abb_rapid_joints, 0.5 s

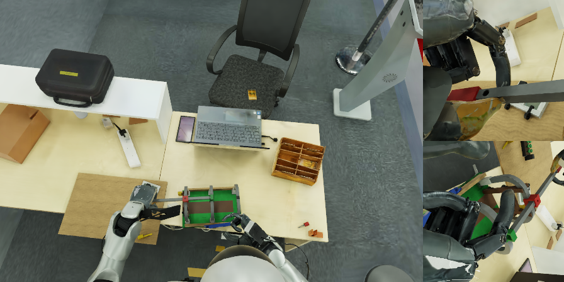R joints -10 -16 41 -104 -6 0 2, 276 -9 233, -11 99 -1, 99 11 7, 36, tips 26 106 127, 18 148 136, 2 107 74, -19 110 78, -39 109 74. L joints -17 21 -10 -117 -49 -57 23, 379 278 163, 0 0 -100, -99 -11 0, 10, tips 56 -119 110, 55 -137 127, 28 -105 68, 7 -114 72, -12 -119 68. Camera 74 43 1320, 46 1 -89, 5 -100 1
T_ROB_R: MoveAbsJ [-10.3,-15.7,41.4,-104.1,-6.3,-0.2,2.4], vmax, fine, tool0;
T_ROB_R: g_MoveTo 35.7;
T_ROB_R: Set_thumb [26.0,106.4,127.4];
T_ROB_R: Set_index [18.2,148.3,136.4];
T_ROB_R: Set_middle [2.0,107.1,74.0];
T_ROB_R: Set_ring [-19.5,110.0,77.8];
T_ROB_R: Set_little [-39.5,108.6,74.2];
T_ROB_L: MoveAbsJ [-17.4,20.9,-9.9,-116.7,-49.4,-56.8,22.8], vmax, fine, tool0;
T_ROB_L: g_MoveTo 10.4;
T_ROB_L: Set_thumb [55.8,-118.7,109.5];
T_ROB_L: Set_index [55.2,-136.8,127.0];
T_ROB_L: Set_middle [28.4,-105.2,67.6];
T_ROB_L: Set_ring [7.3,-114.3,72.1];
T_ROB_L: Set_little [-12.4,-119.5,68.2];

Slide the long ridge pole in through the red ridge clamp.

T_ROB_R: g_MoveTo 40.0;
T_ROB_R: Set_thumb [26.2,106.9,127.1];
T_ROB_R: Set_index [18.2,148.2,136.4];
T_ROB_R: Set_ring [-19.5,110.0,77.7];
T_ROB_L: MoveAbsJ [-17.8,17.4,-10.1,-116.8,-53.1,-58.5,21.9], vmax, fine, tool0;
T_ROB_L: g_MoveTo 0.0;
T_ROB_L: Set_thumb [55.7,-118.4,109.8];
T_ROB_L: Set_index [55.1,-136.6,126.9];
T_ROB_L: Set_ring [7.3,-114.3,71.9];
T_ROB_L: Set_little [-12.4,-119.5,68.1];
